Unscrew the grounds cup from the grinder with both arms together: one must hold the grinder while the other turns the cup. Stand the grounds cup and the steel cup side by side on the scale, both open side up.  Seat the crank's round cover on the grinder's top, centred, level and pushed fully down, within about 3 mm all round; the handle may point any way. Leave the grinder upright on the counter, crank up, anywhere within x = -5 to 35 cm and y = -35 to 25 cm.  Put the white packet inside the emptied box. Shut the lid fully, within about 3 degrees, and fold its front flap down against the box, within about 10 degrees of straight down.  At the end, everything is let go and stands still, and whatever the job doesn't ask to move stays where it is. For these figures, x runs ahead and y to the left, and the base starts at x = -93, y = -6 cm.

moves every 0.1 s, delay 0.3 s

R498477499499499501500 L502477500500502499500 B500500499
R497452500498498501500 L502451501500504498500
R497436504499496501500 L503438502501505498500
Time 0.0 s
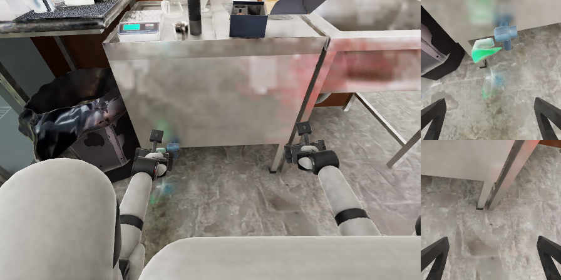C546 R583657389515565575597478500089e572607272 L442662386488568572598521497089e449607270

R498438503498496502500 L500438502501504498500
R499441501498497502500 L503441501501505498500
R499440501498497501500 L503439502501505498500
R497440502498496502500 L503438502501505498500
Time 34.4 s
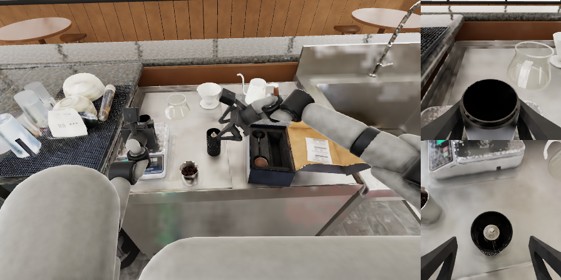C546 R507614376424564509510498599073e590567296 L441621394499514599600500501049e447603260

R523500499502485488500 L502503499499500501513
R522498499502485488494 L502496490492501500506
R523498499502485488500 L503489482485501500500
R523498500501485488494 L500482478484500501500
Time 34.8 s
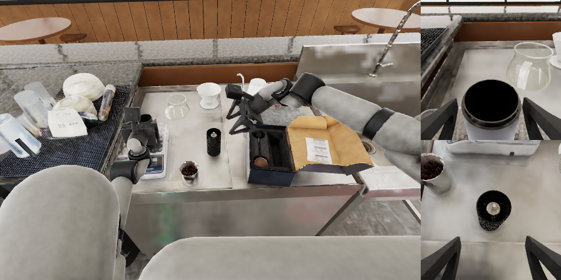C546 R516611376435576495484492598062e591558299 L441621393499516599600499501071e447603260

R521498499501484489500 L500485478483501501500
R520497499502484489495 L504489478485504502500e495498494
R520497499502485489500 L506493478487507503500e495498494
R520497500502485489494 L513498478490512502500
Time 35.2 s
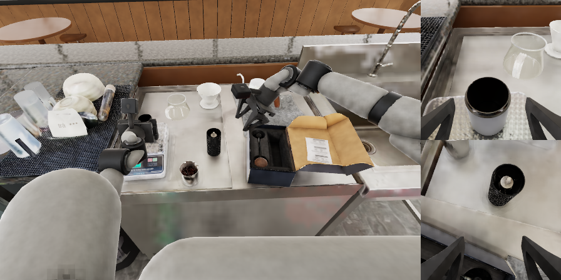C546 R525610376450586485460493591055e590552301 L441614386501538593600500500071e443602257

R518498500503485490500 L516501478492515503500
R516499500504485491494e491482506 L516505477493516504500
R515500500504485491500e490481507 L518506477494518504500
R513501501505485491495 L517506476494518504500
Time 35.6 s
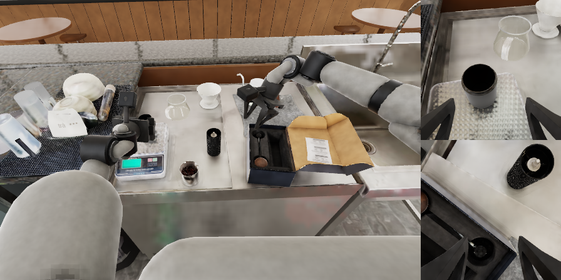C546 R532608375467592480439495579047e587548304 L446611378513549586599503483071e437599254

R509502501505484492500 L517505476494518504500
R507505500505484493495 L518505477494518503505
R506506500506485493500e491487504 L518505477494519503505e475475492
R504507500507485494495e491485504 L518505477494519504500e475473494
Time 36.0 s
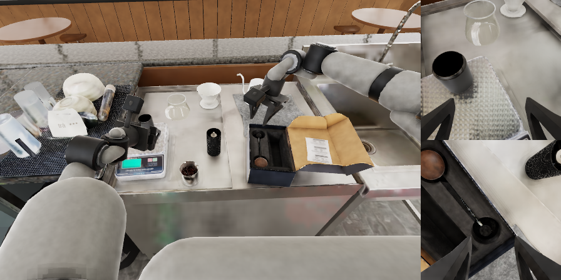C546 R536608376481596482423497564042e585543305 L452612370529555578592506462071e429593249

R503505503508484495500 L517504476494518505500
R501506502508484496495 L518504476494518504500
R501509501507485496500 L519505476494519503500
R501509500506487496500 L518505476494519503500
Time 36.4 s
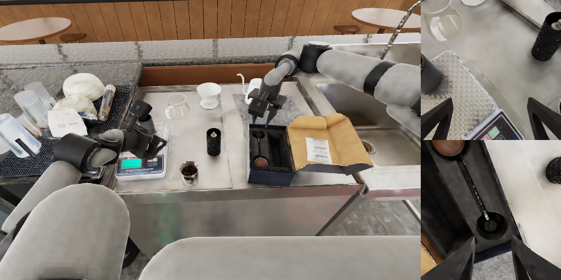C546 R538610376493599489410498543035e582541307 L458613362544562565579506439075e420584247

R498508499505488497500e496497501 L517504476494518504500
R498508498503492498500e496498501 L515504478495516504500e486473505
R499507499501497499500 L513503481496514503500e488475505
R500504501501499500500 L510504484496512503500
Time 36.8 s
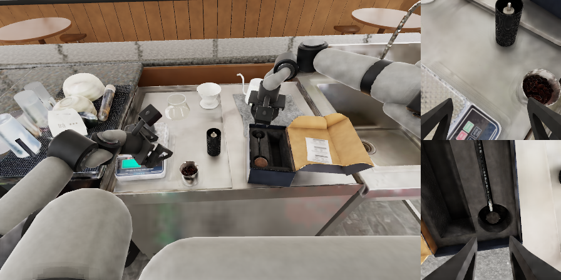C546 R539614376500600498403500523032e581541307 L467613352557568545559504419075e414575247

R500504500 L506503490497507502500
R500503500 L505502491497506501505
R501504500 L507502490497506501505
R500505500 L507502491498506501500
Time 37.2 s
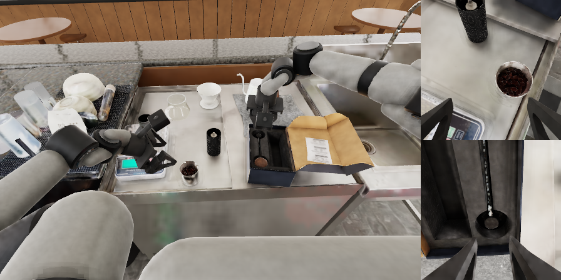C546 R539615376501600500402501520032e580541307 L470614348560572536548503412075e411569248

R499505499 L507502491498507501500e495485505
R500505499 L505503491498506502500e495483506
R501505499 L504502492497505502500
R500504499 L503502493498504501500
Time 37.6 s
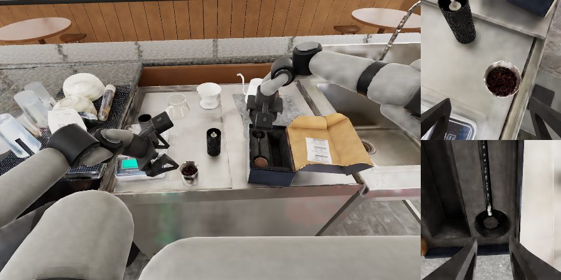C546 R538615376500600500402500519032e580541307 L472614345562573529540502409079e410566250

R501503500 L502501496499503500500
R500503500 L501501497
R500503499 L500502497
R501503499 L500502497
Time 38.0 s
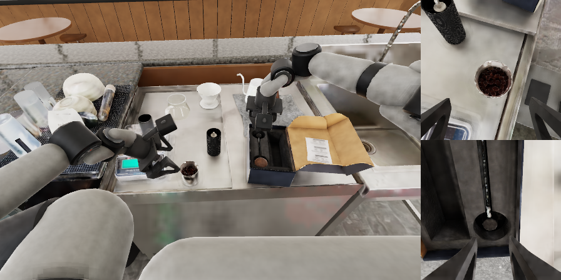C546 R538616376500600500402500519032e580541307 L473614344563574525536501407079e409562251

R501503499 L501502497
R501503499 L501502497
R501503500 L500502497
R501503500 L500503497
R501503499 L500503497
R501503499 L500502498
R501503499 L500502497
R501503499 L500502497
R501503499 L500502497
R501502500 L500502498
L500502498
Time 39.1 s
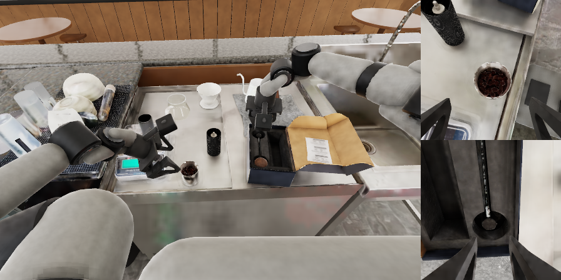C546 R538616376500600500402500519032e580541307 L474614343563574525536501407079e409562251

L500502498
L501502497
L500502497
L500502498
L500502497
L500502498
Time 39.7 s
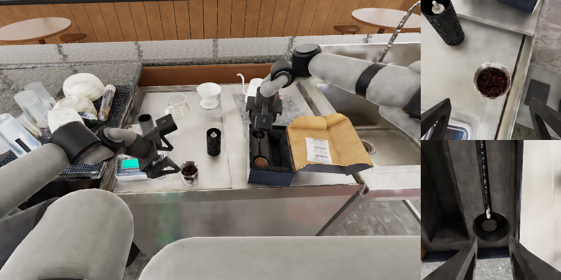C546 R538616376500600500402500520032e580542307 L474614343563574525535501407079e409562252

R501505500 L505515499
R502510500 L511528500
R502513499 L511529504
R501511500 L510524508501500501500
R500509501 L509517509
R499508500 L509515505
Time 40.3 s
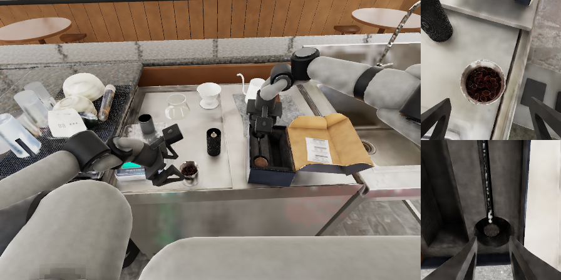C546 R539620376501600500402501520032e579543308 L478624341563575521534497406079e410565254

R499507499 L509513503e505506507
R500507500 L508513501e505504507
R500507500 L506511504
R500507499 L506511506
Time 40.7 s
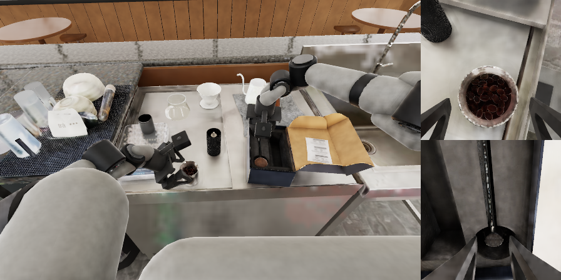C546 R539624377500600500402500520032e578546308 L482632344563575521534498406079e414571256

R500504499500500500467 L506508501500500500461
R500502498499500500468 L503503500499500500461
R501501499499500500482 L500501500500500500475
R501502498499500500482 L500501499500500500485
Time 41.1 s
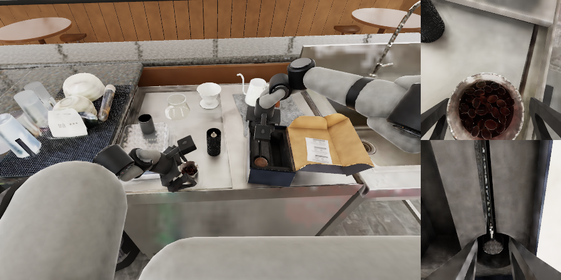C546 R539626377500600500402500520018e578547308 L484635345563574522534498406065e415573257

R501502498499500499482 L500502498499500500485
R501501498 L500502499500500501485
R502495498 L499488498
R503488498 L500473498
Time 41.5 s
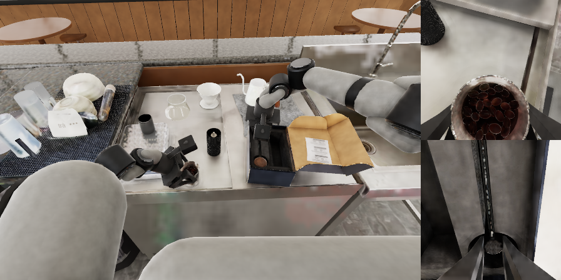C546 R539626377499600500402499521018e578547308 L484635346563574522534499406056e415573258

R505483499 L500463500
R505479501 L498464500e488469507
R502478502 L494471502500497501490e489469506
R502480501 L488476506500495501490
R503474500 L480486512499489501490
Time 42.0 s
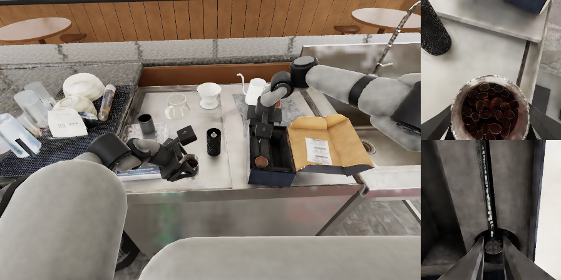C546 R540622376499600498402499521018e579545308 L485622345564574523535499406056e413568258

R503468500 L474495516499485501490
R501464502502501499490 L470501518499482501490
R499465502502503499490 L468505518499481501490e498495499
R500478501 L482504509499489500490e498492501
